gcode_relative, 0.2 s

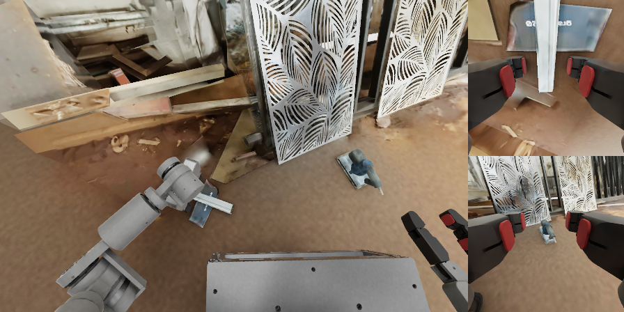R 278 -434 318, 93 2 -38, 2 -100 0, 106. L 412 375 20, 1 5 -100, -91 41 1, 106. Camera 261 199 941, 35 -2 -94, -2 -100 2

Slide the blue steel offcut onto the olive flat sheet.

T2 G91 G1 X0.4 Y1.0 Z-1.2 A0.0 B0.0 C0.0 S105.9
